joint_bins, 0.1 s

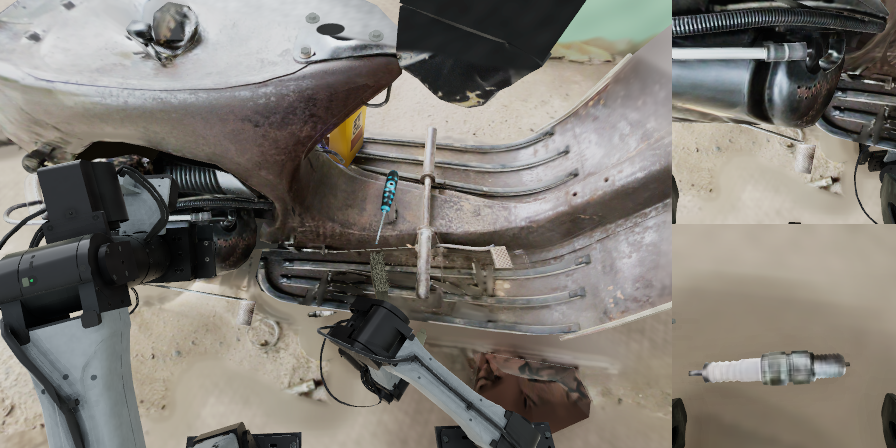R joints 51 166 46 67 31 32, 281 -19 23, 73 8 -68, 13 -99 2, 97. L joints 14 76 99 -83 6 10, 275 278 571, 50 2 -86, 3 -100 0, 98. Camera 37 52 1068, 48 -1 -88, -4 -100 -1

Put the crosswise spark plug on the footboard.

128 128 128 129 128 128 255 128 128 128 128 128 128 255
